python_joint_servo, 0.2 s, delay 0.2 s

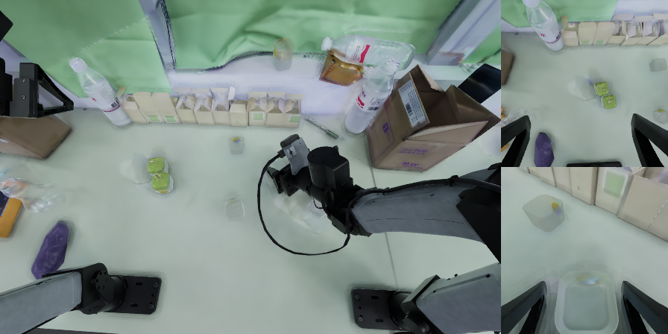R joints 37 103 29 43 -2 -1, 326 -55 29, 66 55 -51, 64 -77 0, 71. L joints 12 76 97 -84 7 11, 270 350 303, 47 -2 -88, -1 -100 2, 98. Camera 51 1 548, 45 4 -89, 5 -100 -2
right.servo_j([0.649, 1.804, 0.512, 0.753, -0.039, -0.026])
right.gripper.move(0.071)
left.servo_j([0.218, 1.322, 1.696, -1.466, 0.122, 0.196])
left.gripper.move(0.098)

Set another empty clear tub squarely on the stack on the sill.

right.servo_j([0.649, 1.804, 0.513, 0.750, -0.039, -0.026])
right.gripper.move(0.038)
